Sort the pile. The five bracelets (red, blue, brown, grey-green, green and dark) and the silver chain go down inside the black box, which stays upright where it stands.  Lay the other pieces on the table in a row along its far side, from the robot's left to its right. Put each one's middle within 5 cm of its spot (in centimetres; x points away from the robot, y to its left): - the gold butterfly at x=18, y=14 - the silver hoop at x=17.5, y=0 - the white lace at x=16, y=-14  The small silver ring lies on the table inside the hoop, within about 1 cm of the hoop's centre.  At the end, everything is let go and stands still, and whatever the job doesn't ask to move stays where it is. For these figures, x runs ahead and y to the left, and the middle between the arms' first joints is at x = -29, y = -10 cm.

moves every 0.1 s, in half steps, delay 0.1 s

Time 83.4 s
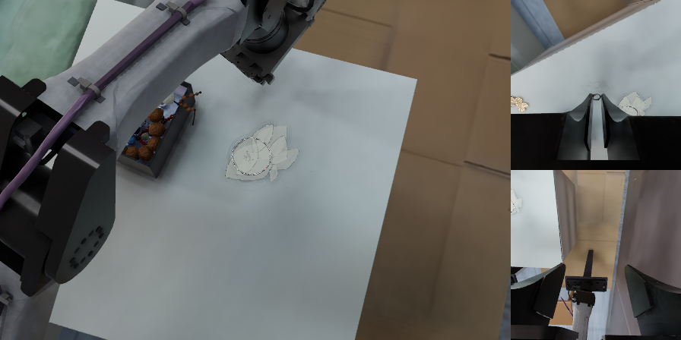C575 R574615263511589545597501474087 L502684330515597521577502436012

L496532505497490501500
L496526500499494502500
L499518502
L502512505
L505504509
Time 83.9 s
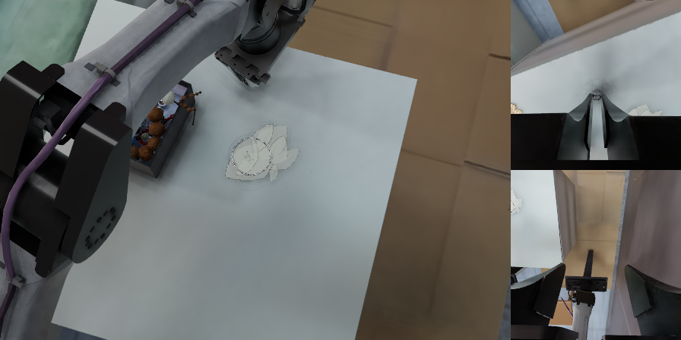C575 R574615263511589545597501474087 L500689329512598518580502439012

L505502509
L502502510503500499514
L502502510503500499514
L503502508503500499510
L504500506
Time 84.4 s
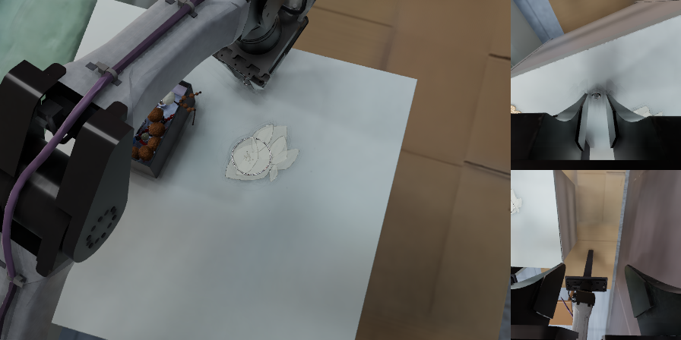C575 R574615263511589545597501474087 L501690329512598519580502440025

L504498506
L503496503
L501498503
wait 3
L500482500
L500466500
L502440481500502500500
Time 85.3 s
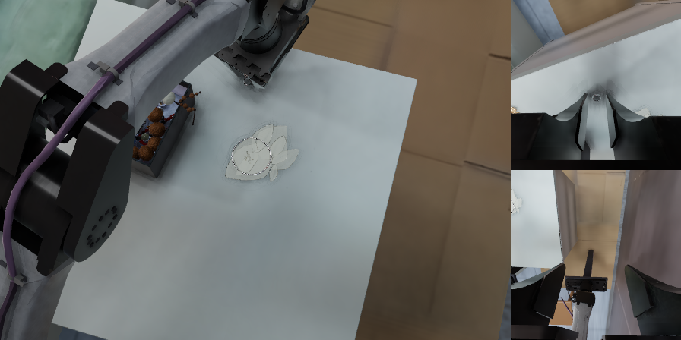C575 R574615263511589545597501474087 L501689330512597520580502440025

L502418460500506500500
L499414410497510501495
L502400374501512498495
L506398348503516497495
L510406350504516495495
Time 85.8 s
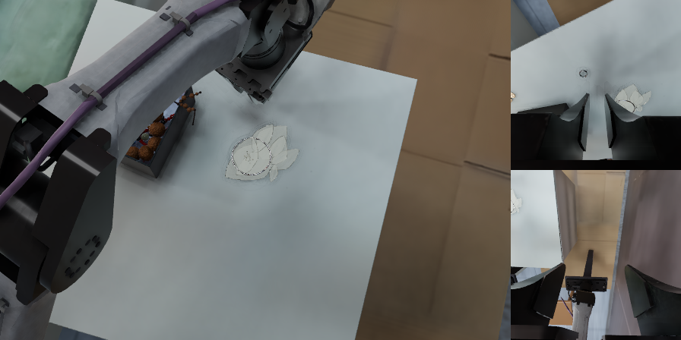C575 R574615263511589545597501474087 L501681319512598518577502436021

L509440378505516493495
L508472401504514495495
L501500442503508499500
L500512474
L502500494504500495500
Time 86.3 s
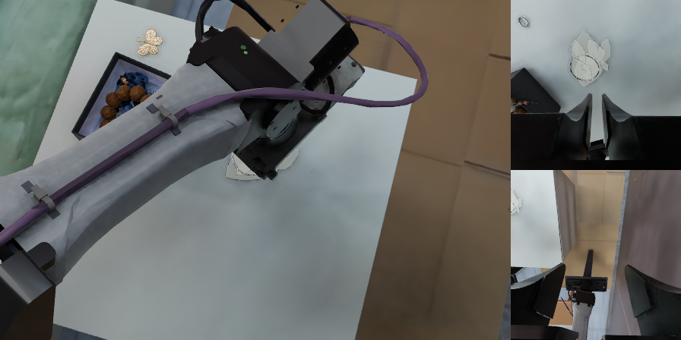C575 R574615263511589545597501474087 L503676297513598516569502427014

L500490500504498495500
L502484501504498495500
L500484500
L499484497
L499484497
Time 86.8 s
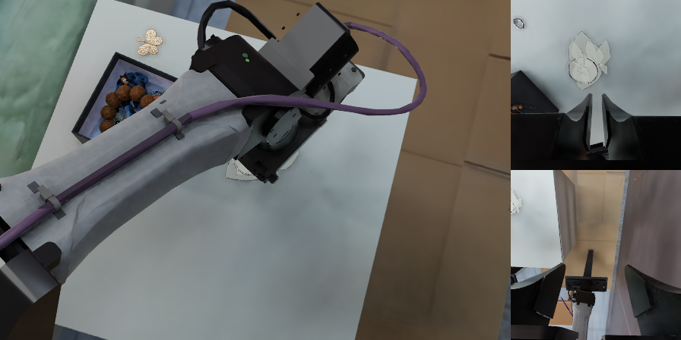C575 R574615263511589545597501474087 L503678297514598516569502428014

L499484497
L497484497
L497486497
L498490499
hold
hold
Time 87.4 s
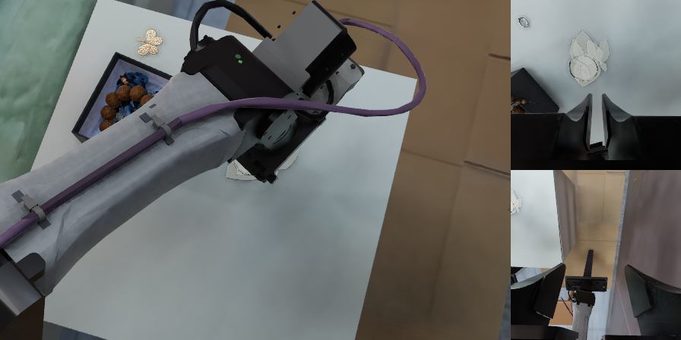C575 R574615263511589545597501474087 L503675297515597518569502428014

hold
L505514504501504498500
L510524511503508497500
L514546513503514497500
L520564515503518497500
L516570513500514500500
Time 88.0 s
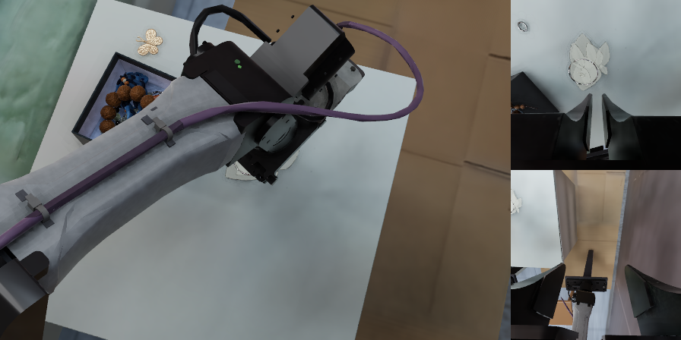C575 R574615263511589545597501474087 L504678298517596520568503427014

L513572510497510503500
L508566506494508504500
L506558501494506504500
L504546500494506504500
L503538497495506502500
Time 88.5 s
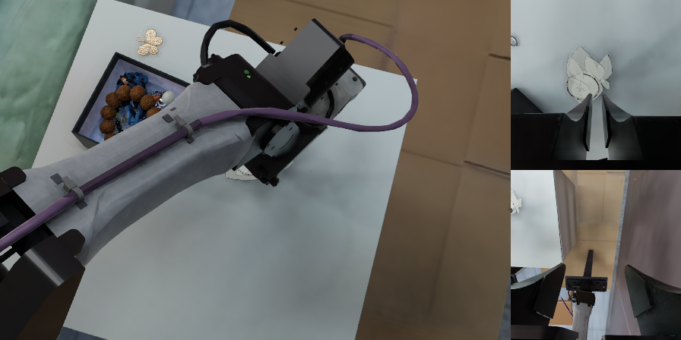C575 R574615263511589545597501474087 L505686299517597519567503425014

L503532497495506502500
L502530496494506504500
L502528496494506504500
L502528496494506504500
L502524496495506502495
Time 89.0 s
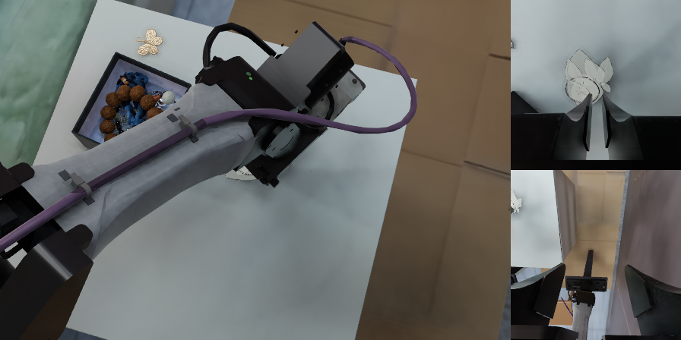C575 R574615263511589545597501474087 L505687299516597519566503425014

L503512499497504501495
L504502500499502497495
L504502500499502497495
L504502500498500499495
L505502498
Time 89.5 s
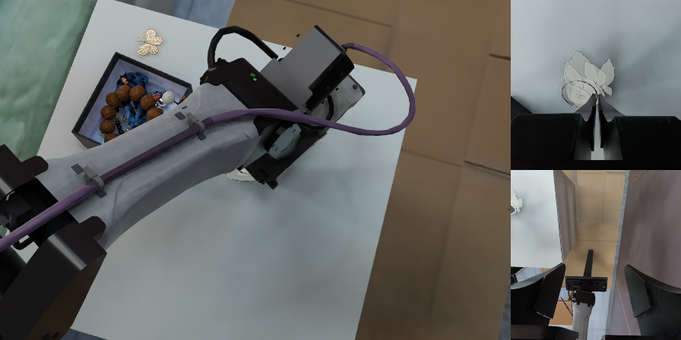C575 R574615263511589545597501474087 L505689299516597517564503424003

L504502500
hold
L503502499498500499508
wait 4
L499488497
L498474495
L494452519497490501500
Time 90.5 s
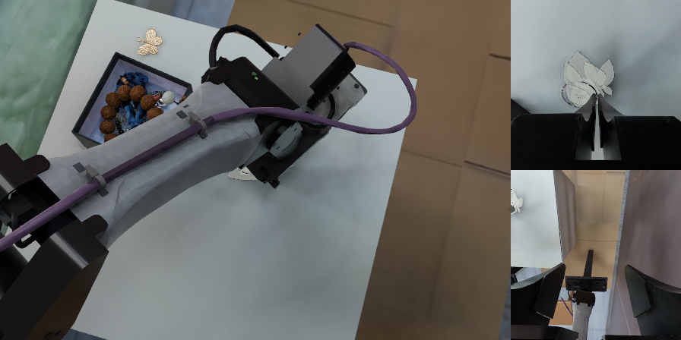C575 R574615263511589545597501474087 L506689299517597517564502423003

L488432543499482502500
L484434589498474504500
L468450621498466506500
L461482621497464507500
L458504597493468510500
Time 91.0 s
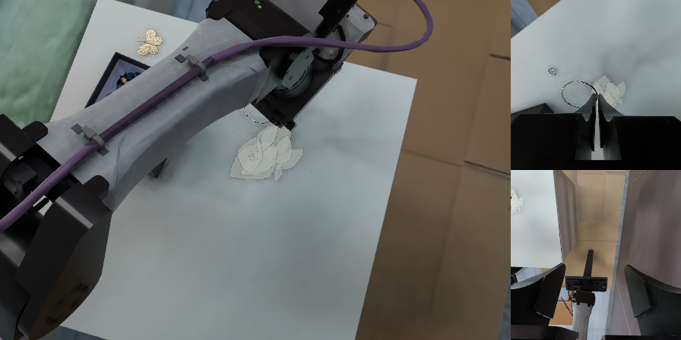C575 R574615263511589545597501474087 L509680317519596522572501431003

L468518545493478510500
L478520515494488508500
L481508494496494509500
L483496493499494508500
L485492494499494506500
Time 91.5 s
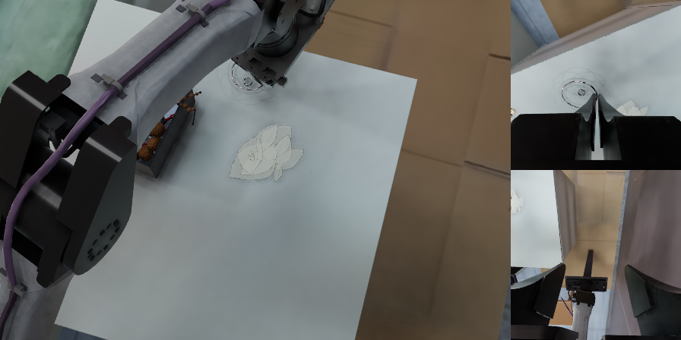C575 R574615263511589545597501474087 L506686327515597520579500439003

L485488496499496506500
L485488496501496507500
L485488496501496507500
L486488496502496505500
L488488497
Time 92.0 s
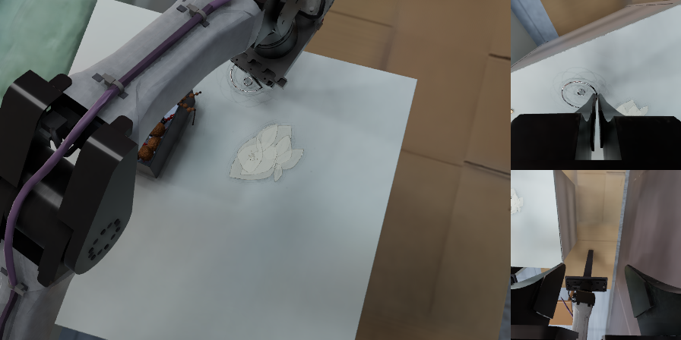C575 R574615263511589545597501474087 L506686327514597519580501439003

L490488498
L492488499
L494490498
L496488498
L500486500
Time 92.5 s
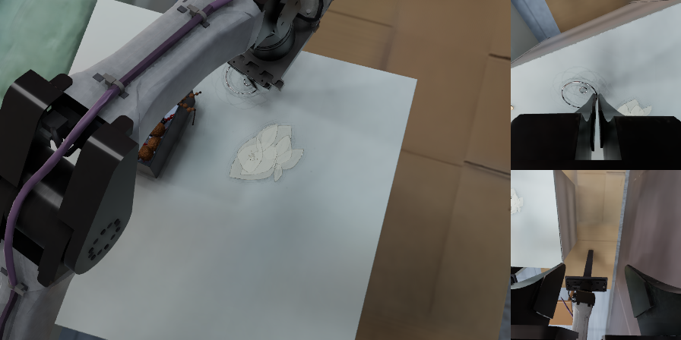C575 R574615263511589545597501474087 L504687326511598519580502440003

L503482503
L503486503
L503492503
hold
hold
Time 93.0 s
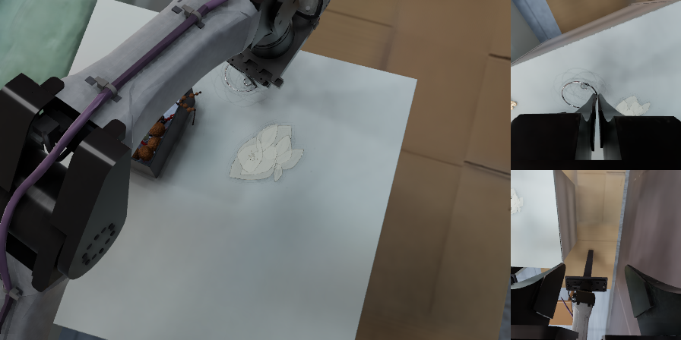C575 R574615263511589545597501474087 L504684326512597521580502440003

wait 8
L506512502
L507522505501500498500
L506532501
L502542494497500501500
L502538494
L505528498
L506526501
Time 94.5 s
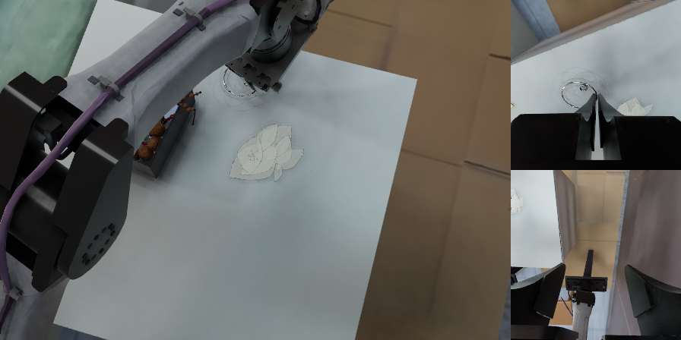C575 R574615263511589545597501474087 L504686326512597520580502440003

L504526500
L504526500500500500514
L505526498500500500511
L503524497497500501507
L503516499
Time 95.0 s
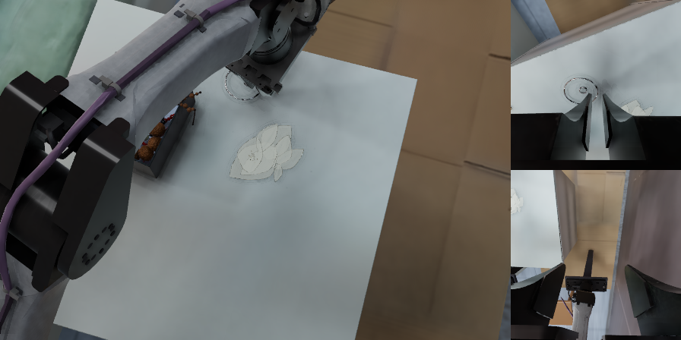C575 R574615263511589545597501474087 L504688326512597520580502441014

L503512499
L503508499
hold
hold
hold
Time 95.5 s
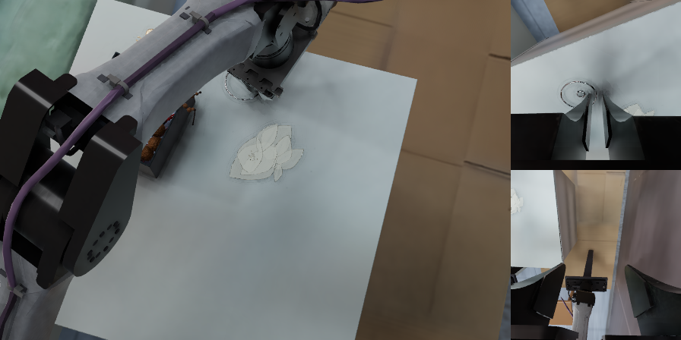C575 R574615263511589545597501474087 L504690325512597519580502440014

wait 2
L498480499
L497464497499500502500
L497440477492506508519
L494424454484510513519
L488432401473518521532
L479450356466522529521
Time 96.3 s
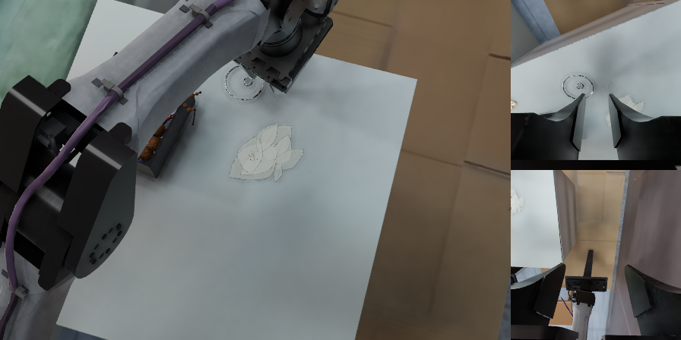C575 R574615263511589545597501474087 L507682325512597519579502439037

L471480350461526535533
L469488369463528534521
L467492419475518524512
L464506452484510517500
L465508474489506510500
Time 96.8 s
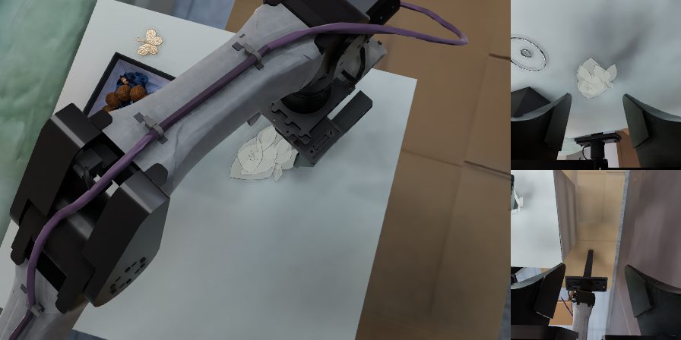C575 R574615263511589545597501474087 L508681304499600501569502428073

L467506481492504509500
L474496489495504507500
L477492492496504505500
L477492492496504505500
L477492492496504505500
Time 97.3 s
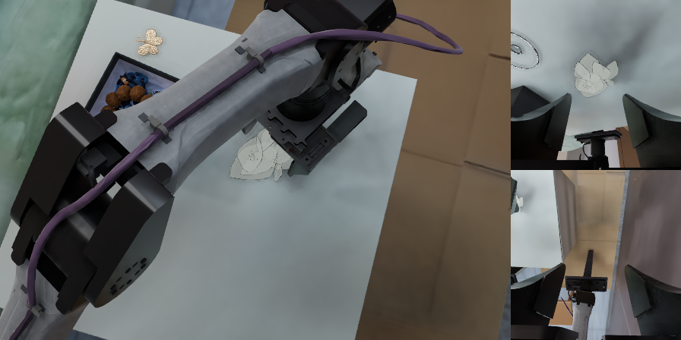C575 R574615263511589545597501474087 L507683302497600499568502427073

L479492493496502505500
L483488495
L487488494
L492488494
L495488496
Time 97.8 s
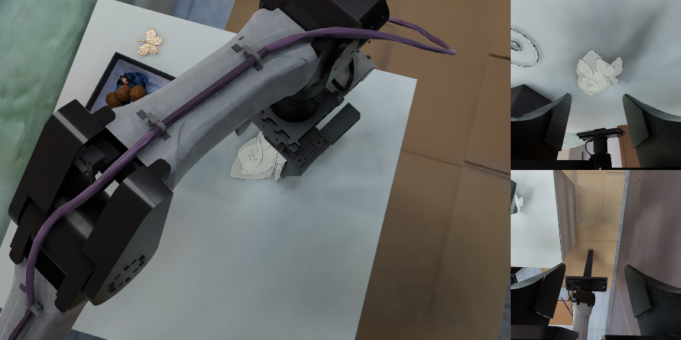C575 R574615263511589545597501474087 L504683302494600497568501426073

L499488497
L500490500
L502490501
L504494502
hold
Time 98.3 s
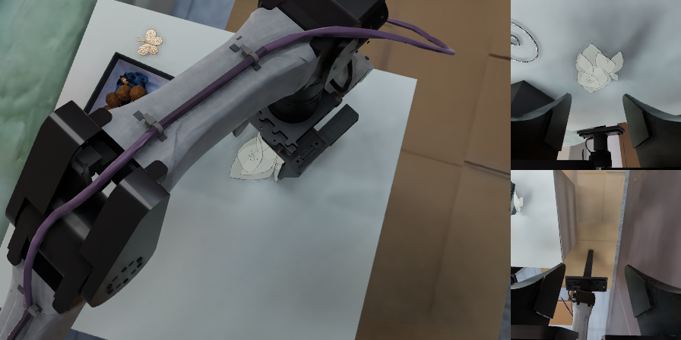C575 R574615263511589545597501474087 L504682301494600497568502426073

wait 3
L507516505503502499500
L509532508504506495500
L509548508503506497500
L511556509504504495500
L511550509504504495500
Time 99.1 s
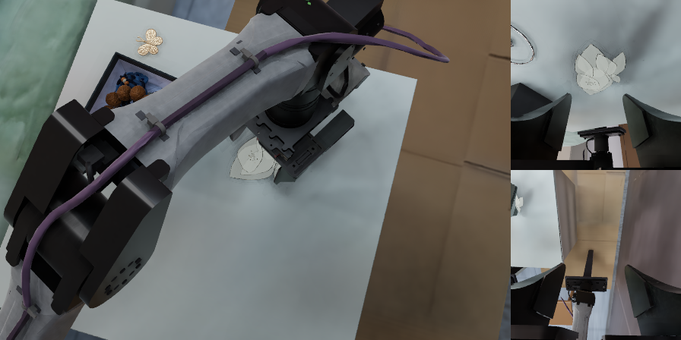C575 R574615263511589545597501474087 L503685301493600496567502426073

L508550506503502497500
L510538507
L511528509
L513522510
L511522509
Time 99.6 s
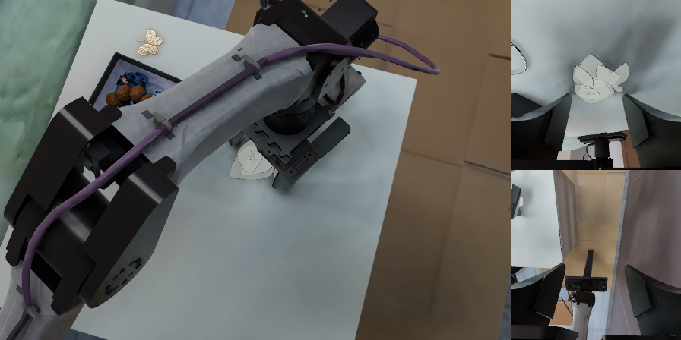C575 R574615263511589545597501474087 L502689300494600497567502426073

L510522507
L508522506
L507520505500502500495
L503518503500502500495
L502516501497502501495
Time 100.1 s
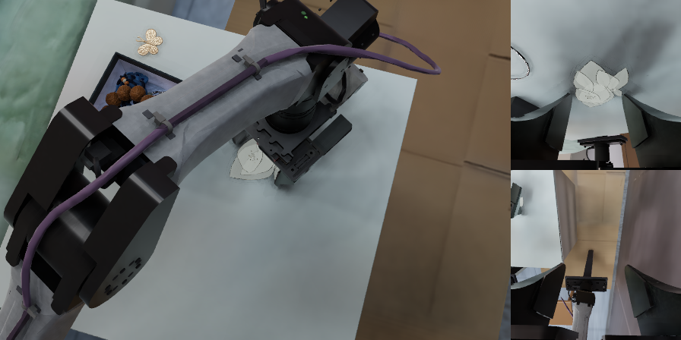C575 R574615263511589545597501474087 L503690301495600499567502425069

L500514500497502501495
L501512498497500503495
L501512498497500501495
L500510500497500501495
L498510499497500501495
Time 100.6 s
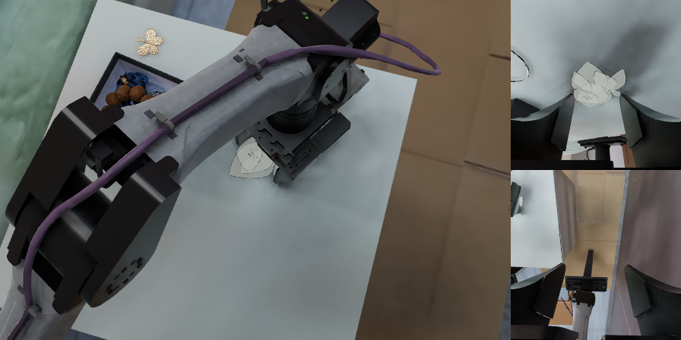C575 R574615263511589545597501474087 L504690301496600498566502425063

L500510500499500502495
L500510500499500502495
L500510500499500502495
L498510499499500502495
L498510499499500502495
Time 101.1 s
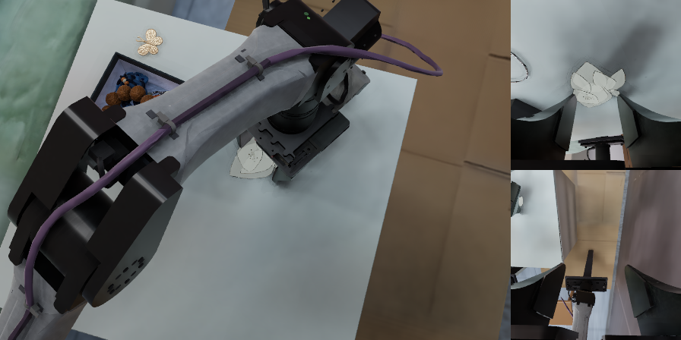C575 R574615263511589545597501474087 L504690301495600498566502425057

L500510500499500502495
L500510500499500502495
L500510500500500500495
L500510500500500500495
L500510500500498500495
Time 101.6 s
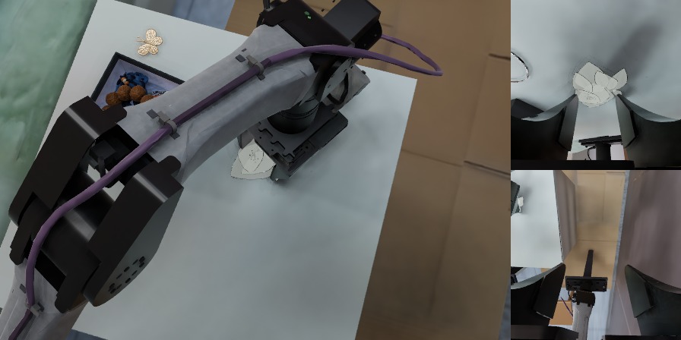C575 R574615263511589545597501474087 L504690301495600498566502425052

L499510497498498499508
L499510497
L500510496
L500510496
L500510496
L500510496
L500510496
L500510496
L500510496
L500510496
L500510496
L500510496
L500510496
L500510496
L500510496
L500510496
L500510496
L500498496
L500488496
L512464503502498496500
L522442509507498490500
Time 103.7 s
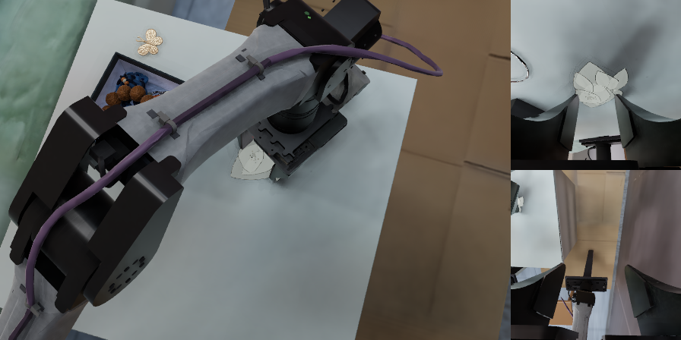C575 R574615263511589545597501474087 L504690301494600498565502424051

L561434531514496482500
L591432546518494477500
L614442558523492473500
L618458551522492475500
L586482528518492479500
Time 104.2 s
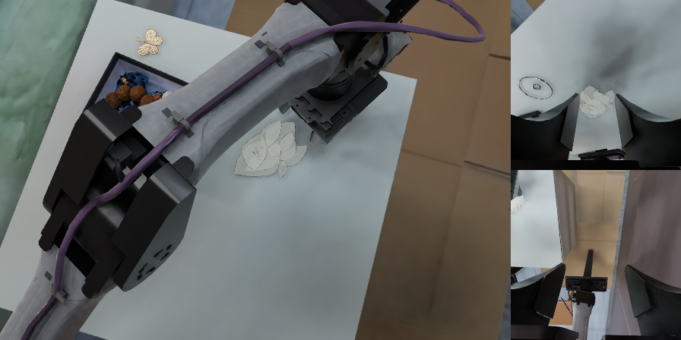C575 R574615263511589545597501474087 L522685314509599512566503425050

L561496520515492480500
L525500502507494488500
L511500500506494492500
L507486499505494493500
L507484499503494493500
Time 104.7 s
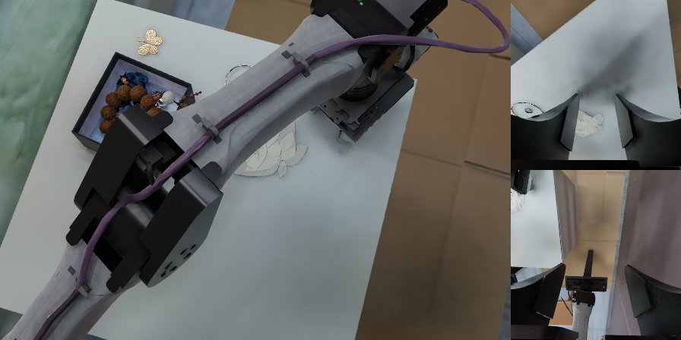C575 R574615263511589545597501474087 L526689315512598514567503426050

L507484499502494494500
L507484499502494494500
L507484499503494493515
L507484499502494494515
L508486497502496494509
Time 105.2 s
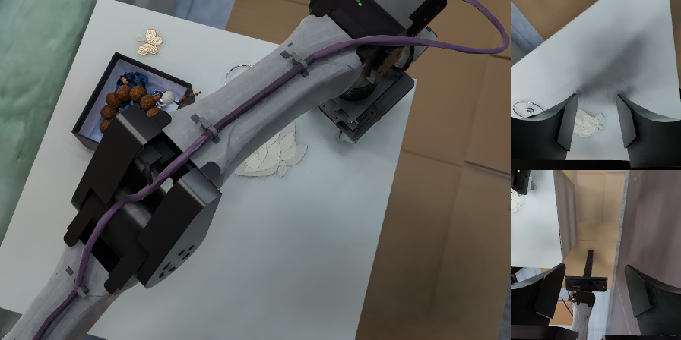C575 R574615263511589545597501474087 L526689316511598516567504426059

L514486493501496492500
L514486493501496492500
L514486493501496492500
L514486493501496492500
L514486493501496492500
L514486493501496492500
L514486493501496494500
L514486493501496492500
L514486493501496492500
L514486493501496492500
L514486493501496494500
L514486493501496494500
L514486493501496492500
L514484493501496492500
L514486493501496494500
L514486493501496494500
L512470492501496494500
L510452491501496494500
L509412495507484488500
L506370501514472482500
L476338501522458475500
L446302503534448467500
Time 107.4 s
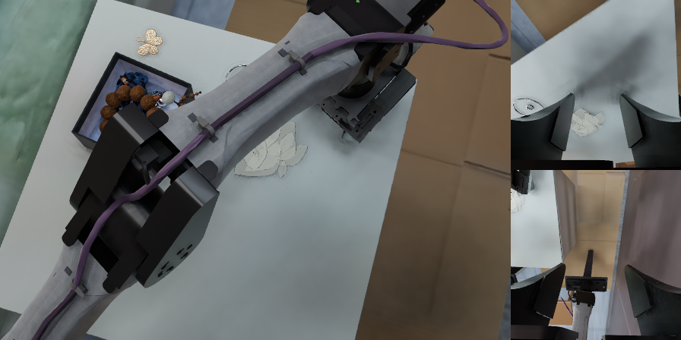C575 R574615263511589545597501474087 L525687315510598517573504432064

L408294495541446465500
L393308502545446465500
L393348506541452470500
L403382504534460477500
L434410502526470481500
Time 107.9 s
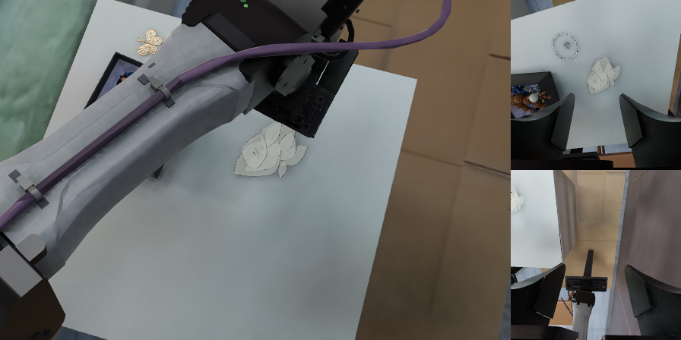C575 R574615263511589545597501474087 L506663311512593534588506452064

L456420501520480483500
L479430504518486484500
L489436506517490486500
L495440507517492486500
L496440505517492486500
